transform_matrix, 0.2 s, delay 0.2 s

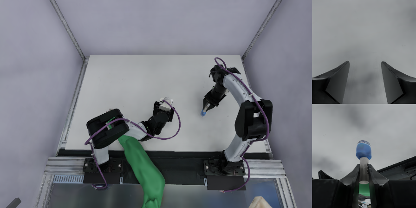R 290 -231 113, -3 6 -100, -70 -71 -2, 15. L 308 -15 78, 92 -31 -24, -33 -94 -5, 59. Camera -164 13 945, 50 3 -87, 2 -100 -2
right matrix: 0.709 -0.704 -0.029 0.290 -0.702 -0.709 0.063 -0.231 -0.065 -0.024 -0.998 0.113; gripper: 0.015
left matrix: 0.213 -0.333 0.918 0.308 -0.125 -0.942 -0.313 -0.015 0.969 -0.048 -0.243 0.078; gripper: 0.059

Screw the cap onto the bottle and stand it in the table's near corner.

right matrix: 0.989 -0.141 -0.050 0.224 -0.140 -0.990 0.032 -0.359 -0.054 -0.025 -0.998 0.130; gripper: 0.000
left matrix: 0.176 -0.340 0.924 0.311 -0.070 -0.941 -0.332 -0.023 0.982 -0.006 -0.189 0.104; gripper: 0.060
